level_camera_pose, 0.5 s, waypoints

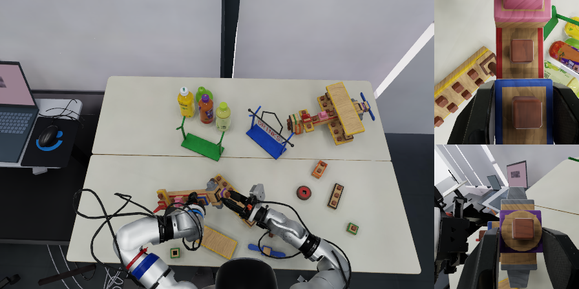R 14 856 248, -87 0 49, 42 51 75, 31. L -84 907 255, -3 71 70, -35 -67 66, 31. Camera 1048, -1 90 44, 100 2 0
R504714312413500549542551575031 L479727314497571570465433566031

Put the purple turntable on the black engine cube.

R503715312413501549542551575016 L479727314497572570465434567017
